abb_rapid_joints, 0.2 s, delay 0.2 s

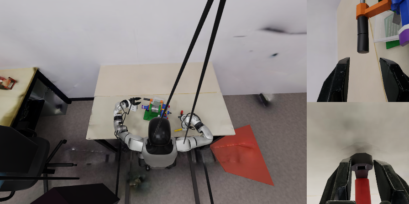R joints -29 -69 29 -14 -68 -50 47, 279 -206 30, 44 1 -90, -4 100 -1, 24. L joints -45 50 -4 37 -1 -53 -65, 367 151 172, 49 -80 -35, -49 8 -87, 32. Camera -179 24 1119, 49 2 -87, 1 -100 -1
T_ROB_R: MoveAbsJ [-29.0,-68.7,28.7,-14.2,-67.5,-50.4,47.3], vmax, fine, tool0;
T_ROB_R: g_MoveTo 23.9;
T_ROB_L: MoveAbsJ [-45.1,49.9,-4.3,36.7,-0.6,-53.1,-65.1], vmax, fine, tool0;
T_ROB_L: g_MoveTo 32.4;

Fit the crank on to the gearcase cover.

T_ROB_R: MoveAbsJ [-30.4,-70.1,25.1,-7.9,-49.6,-50.1,48.1], vmax, fine, tool0;
T_ROB_R: g_MoveTo 0.0;
T_ROB_L: g_MoveTo 31.7;
